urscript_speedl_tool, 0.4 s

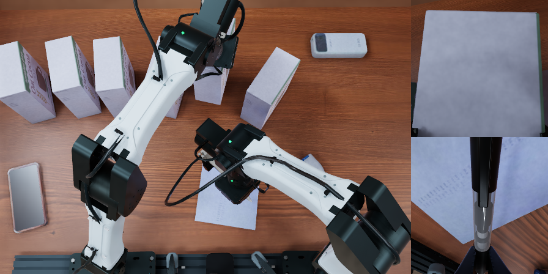R 80 823 139, 9 98 -16, 71 5 70, 10. L 16 693 441, 14 83 54, 97 -1 -24, 61. Camera 911, -1 95 31, 100 1 0

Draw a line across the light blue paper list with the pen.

speedl(in_tool([0.032, -0.033, -0.006, 0.32, 0.61, -0.85]), a=5) # right
rq_move(255) # right
speedl(in_tool([0.000, 0.000, 0.000, 0.00, 0.00, 0.00]), a=5) # left
rq_move(202) # left
